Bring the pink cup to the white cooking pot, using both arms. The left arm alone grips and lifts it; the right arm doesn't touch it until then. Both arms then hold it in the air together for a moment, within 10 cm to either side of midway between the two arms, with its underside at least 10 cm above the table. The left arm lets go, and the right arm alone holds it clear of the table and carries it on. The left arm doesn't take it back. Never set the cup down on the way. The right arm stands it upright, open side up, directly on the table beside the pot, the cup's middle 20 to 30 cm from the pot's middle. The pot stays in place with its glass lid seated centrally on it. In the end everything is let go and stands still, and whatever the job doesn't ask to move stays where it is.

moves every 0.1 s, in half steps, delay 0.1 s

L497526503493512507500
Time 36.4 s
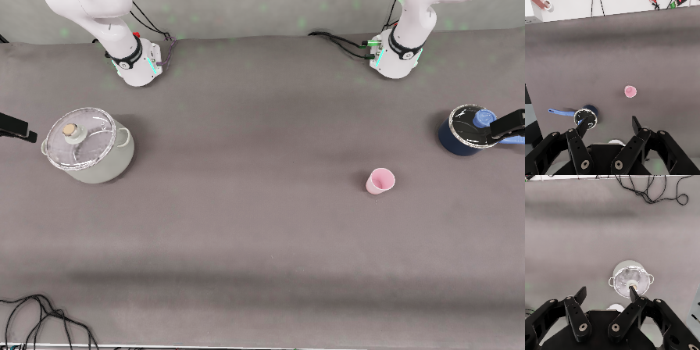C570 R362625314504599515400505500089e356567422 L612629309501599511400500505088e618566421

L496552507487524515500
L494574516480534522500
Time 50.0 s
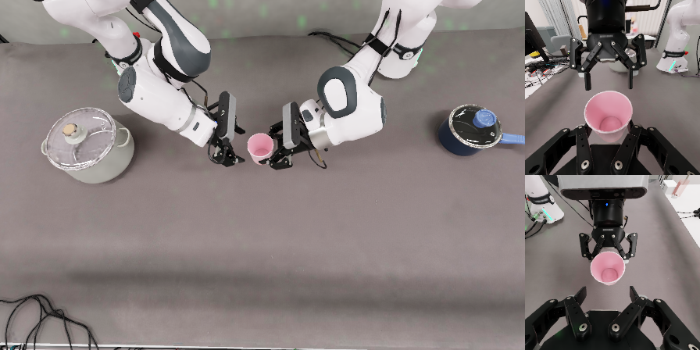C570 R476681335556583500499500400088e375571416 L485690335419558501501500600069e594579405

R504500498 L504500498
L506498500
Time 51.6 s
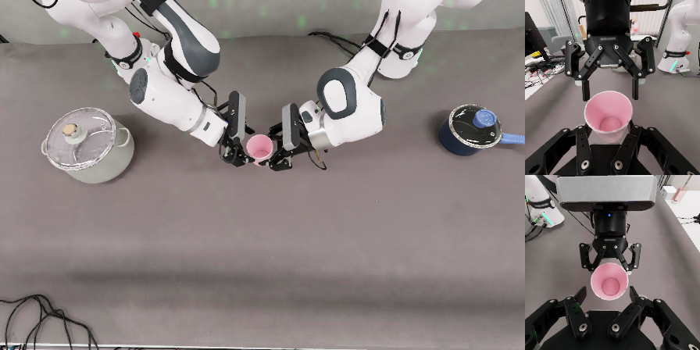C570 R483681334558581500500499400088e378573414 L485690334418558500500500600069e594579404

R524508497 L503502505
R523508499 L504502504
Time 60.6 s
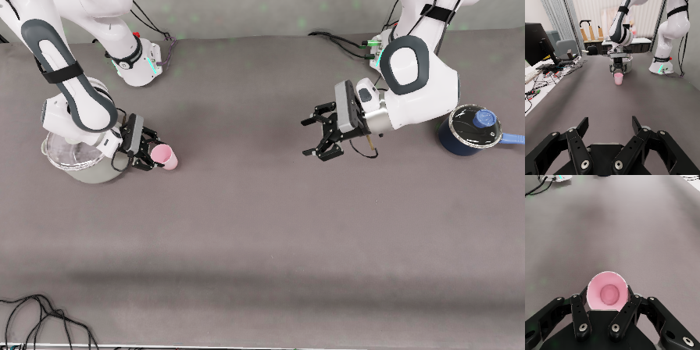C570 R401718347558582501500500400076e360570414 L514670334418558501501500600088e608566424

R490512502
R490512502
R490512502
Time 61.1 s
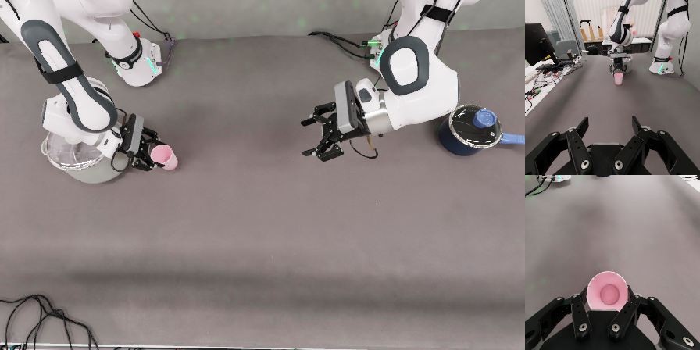C570 R401719346558581500500500400076e360570414 L514670334418558501501500600088e608566424

R489512503
R489512503
R489512503
R489512503
R489512503
R489512503499500504514
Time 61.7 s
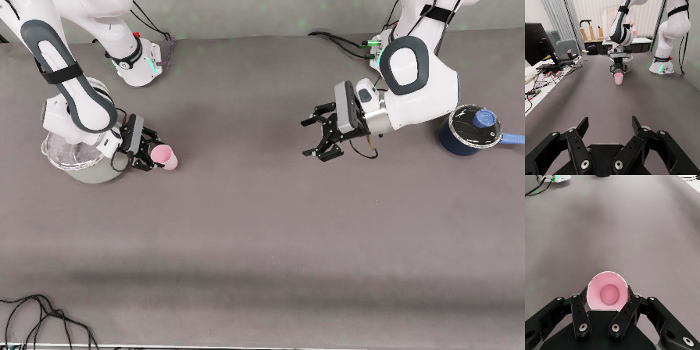C570 R401719346558581500499501400076e360570414 L514670334418558501501500600088e608566424

R489512503499500504512
R489512503499500504512
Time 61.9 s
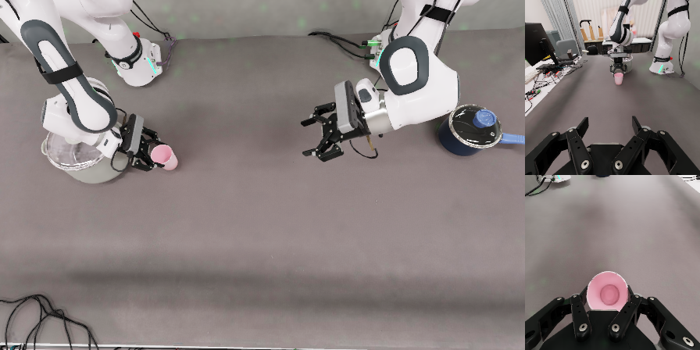C570 R401719346558581500499500400078e360570414 L514670334418558501501500600088e608566424

R492510506500500503509
R500502506
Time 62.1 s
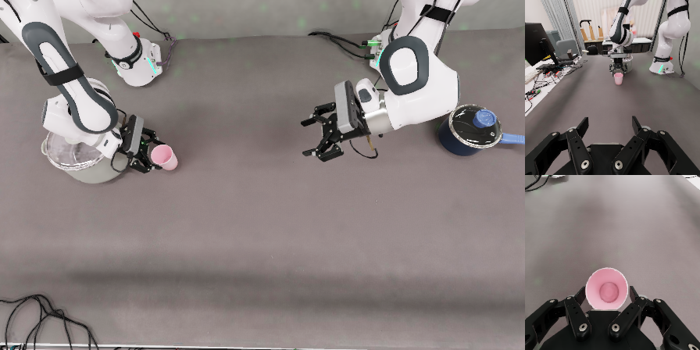C570 R400720346556583499499500400088e360570413 L514670334418558501501500600088e608566424

R503492503
R504486498
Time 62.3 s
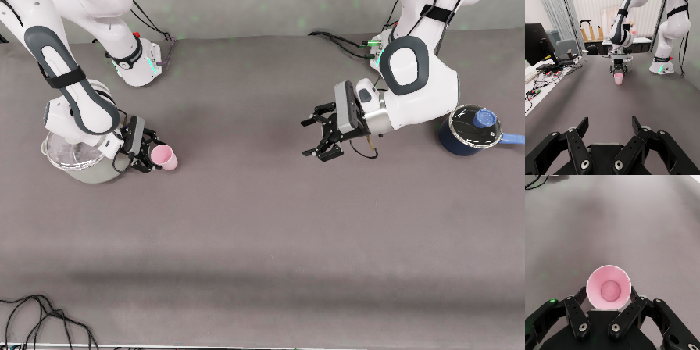C570 R399722347556583500499501400088e360571412 L514670334418558501501500600088e608566424

R504484498
R504484498
R504484498
R504486498
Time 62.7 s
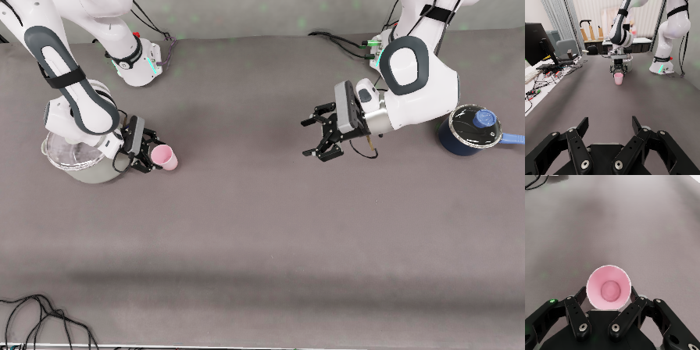C570 R399722347556583500499500400088e360571412 L514670334418558501501500600088e608566424

R494460500
R486438504
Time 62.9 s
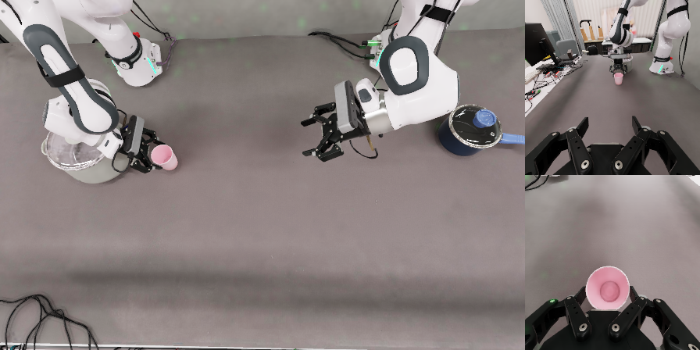C570 R400721346557582499499500400088e359570413 L514670334418558501501500600088e608566424

R476396506
R468366512
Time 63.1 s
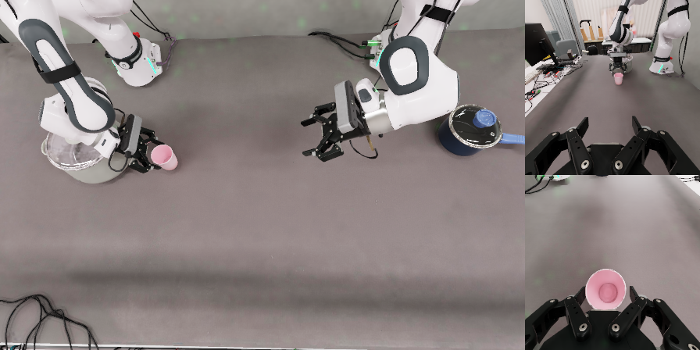C570 R400716345558581499499499400088e359569416 L514670334418558501501500600088e608566424

R467344519
R470336524
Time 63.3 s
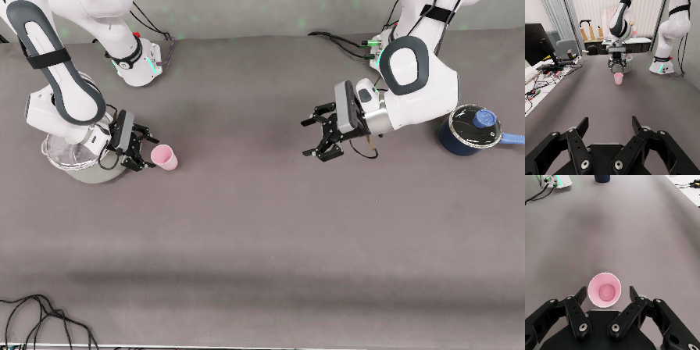C570 R398707344559581499499499400088e358566424 L514670334418558501501500600088e608566424

R475386528502500507500
R479442527502500507500
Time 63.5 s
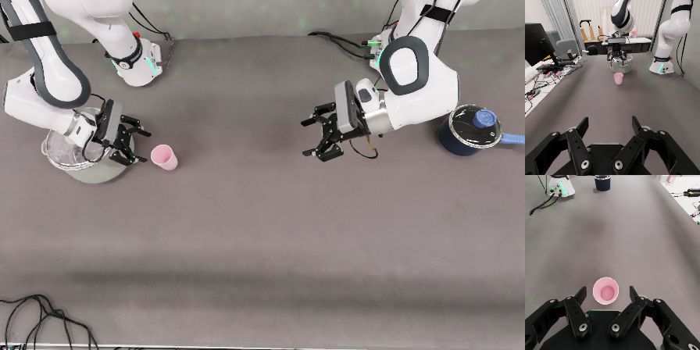C570 R397694343560580499499499400088e358564435 L514670334418558501501500600088e608566424

R482490527505500507500
R483520522507500507500
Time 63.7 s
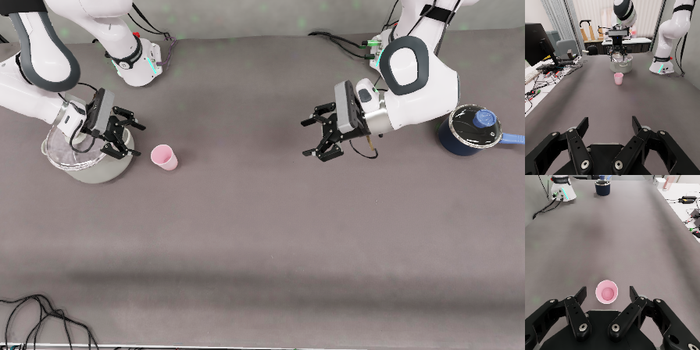C570 R397687344560580497499497400088e358563442 L514670334418558501501500600088e608566424

R484526515507500507500
R484522509507500507500
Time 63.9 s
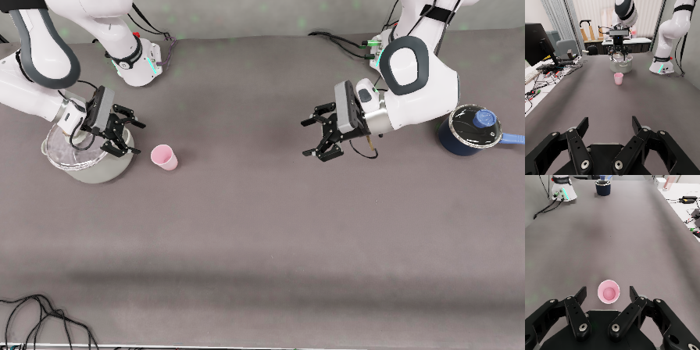C570 R397687346559580497499497400088e358563443 L514670334418558501501500600088e608566424

R486516504505500507500
R491512498
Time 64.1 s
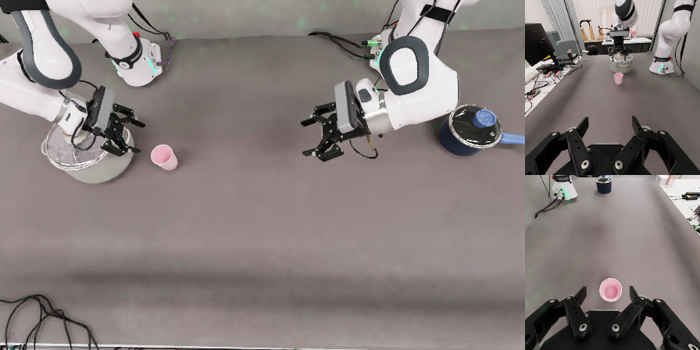C570 R396688347559581498499498400088e358563443 L514670334418558501501500600088e608566424

R496508496
R500506494
